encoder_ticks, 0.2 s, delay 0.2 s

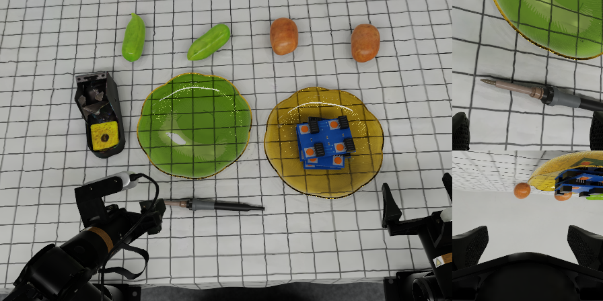R joints 6 -1 5 0 16 -2, 180 -279 131, 96 9 -26, -11 99 -5, 100. L joints -36 35 -26 6 48 -51, 154 206 142, 52 -28 -80, 8 -92 38, 72. Camera -1 26 861, 34 4 -94, -3 -100 -5
2111,2042,2107,2045,2235,2025,100,1638,2441,1757,2119,2591,1468,72

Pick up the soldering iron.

2111,2042,2107,2045,2235,2025,100,1498,2588,1639,2153,2693,1233,62
